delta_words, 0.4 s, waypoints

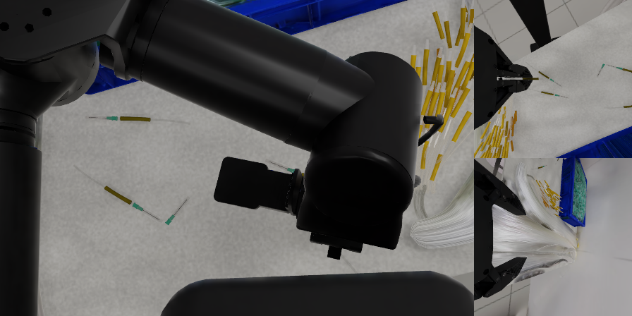R 437 699 103, -26 59 77, 94 -2 34, 103. L -2 792 61, -1 100 -1, 23 1 97, 4. Camera 866, -17 97 18, 99 17 0

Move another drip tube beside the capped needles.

L up 3 away 1 ccw 44 close 4
